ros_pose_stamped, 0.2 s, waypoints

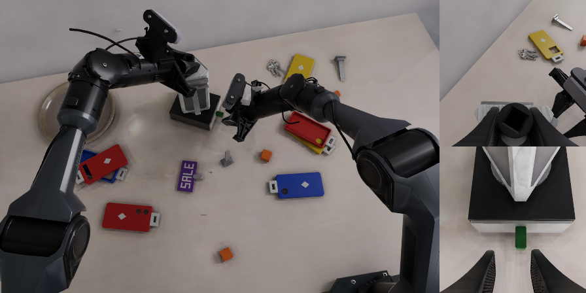R 486 -92 39, 30 56 -77, 87 -50 -3, 28. L 539 -14 210, 39 -71 -59, -88 -48 -1, 24. Camera 116 11 764, 37 -8 -92, -21 -98 0
right_pose: {position: {x: 0.4862, y: -0.0917, z: 0.0394}, orientation: {x: -0.817, y: -0.466, z: -0.288, w: 0.181}}
right_gripper: {position: 0.0283}
left_pose: {position: {x: 0.5389, y: -0.0142, z: 0.2104}, orientation: {x: 0.766, y: -0.456, z: 0.392, w: 0.228}}
left_gripper: {position: 0.0239}

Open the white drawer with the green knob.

right_pose: {position: {x: 0.4977, y: -0.0861, z: 0.0314}, orientation: {x: -0.819, y: -0.460, z: -0.296, w: 0.171}}
right_gripper: {position: 0.0279}
left_pose: {position: {x: 0.5396, y: -0.0148, z: 0.2103}, orientation: {x: 0.766, y: -0.456, z: 0.391, w: 0.228}}
left_gripper: {position: 0.0000}
